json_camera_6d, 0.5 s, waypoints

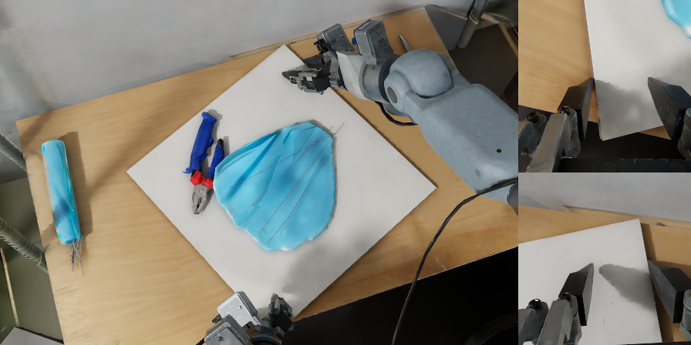R 67 -189 1287, -58 -18 79, 74 -53 42, 48. L 7 211 1124, 1 -22 97, 76 -63 -15, 47. Camera 1143, 0 -37 -93
{"right": {"position": [0.067, -0.189, 1.287], "rotation": [-0.344, -0.829, -0.442, 0.738, -0.529, 0.418], "gripper": 0.048}, "left": {"position": [0.007, 0.211, 1.124], "rotation": [-0.645, -0.747, -0.162, 0.764, -0.626, -0.153], "gripper": 0.047}}

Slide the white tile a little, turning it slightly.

{"right": {"position": [0.041, -0.178, 1.281], "rotation": [-0.374, -0.807, -0.458, 0.686, -0.572, 0.449], "gripper": 0.046}, "left": {"position": [0.025, 0.213, 1.119], "rotation": [-0.672, -0.724, -0.156, 0.740, -0.650, -0.174], "gripper": 0.046}}
